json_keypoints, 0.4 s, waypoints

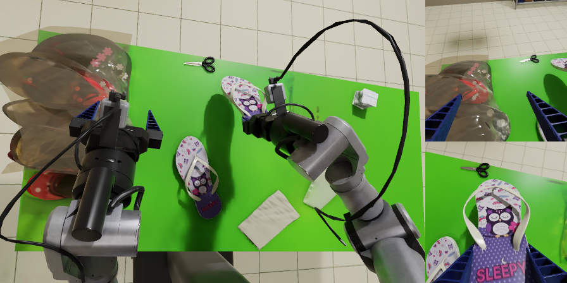R 458 -120 164, 47 10 -88, 21 -98 0, 71. L 441 228 274, 81 -12 -57, -15 -99 -1, 103. Camera 298 196 883, 12 -25 -96, -3 -97 25
{"right": {"points": [402.6, -132.2, 269.0, 448.8, -75.1, 163.7, 468.1, -164.3, 163.4]}, "left": {"points": [343.7, 241.8, 342.8, 431.8, 167.0, 273.2, 450.3, 289.0, 274.8]}}

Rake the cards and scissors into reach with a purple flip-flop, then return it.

{"right": {"points": [413.3, -129.3, 274.7, 461.0, -93.4, 167.7, 471.5, -142.1, 167.6]}}
